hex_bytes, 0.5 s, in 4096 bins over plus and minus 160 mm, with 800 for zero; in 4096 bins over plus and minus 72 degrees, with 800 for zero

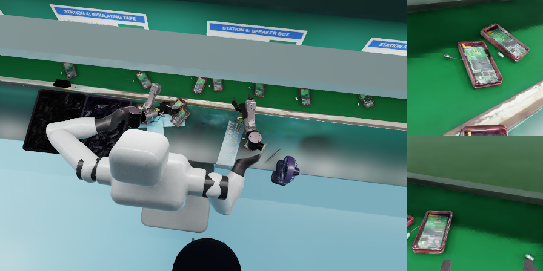R 189 1234 485, -15 28 95, 99 0 16, 71. L -171 1290 464, 61 64 46, 76 -29 -59, 69. Camera 1336, -1 97 23, 100 1 0

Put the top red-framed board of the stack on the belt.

8008008008008008000007AE7F5864802802804017
